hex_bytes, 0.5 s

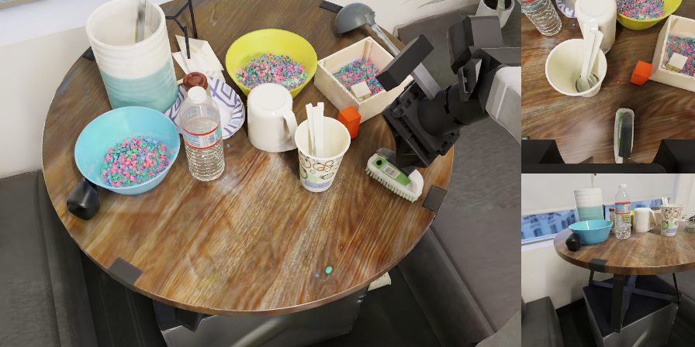R 227 666 493, -43 84 33, 64 2 77, 34. Camera 792, 0 82 57, 100 0 0

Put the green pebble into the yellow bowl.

7DA2B999C8DB3E4486A71
